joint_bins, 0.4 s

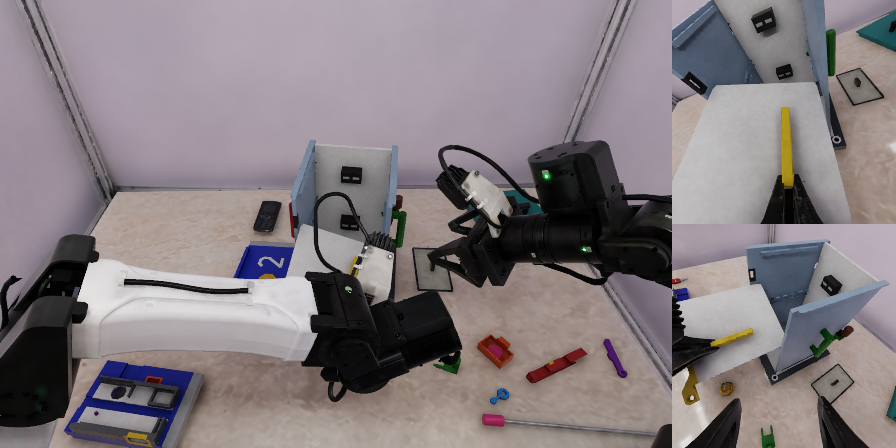R joints 43 64 58 -26 -4 -13, 259 -146 261, 56 63 -54, 79 -59 14, 59. L joints -79 119 99 -52 -62 -49, 232 -13 186, 89 2 -46, -14 -94 -30, 8. Camera -174 19 664, 76 -2 -65, -2 -100 0

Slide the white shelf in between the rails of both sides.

128 128 128 128 128 128 164 131 112 94 173 140 124 0
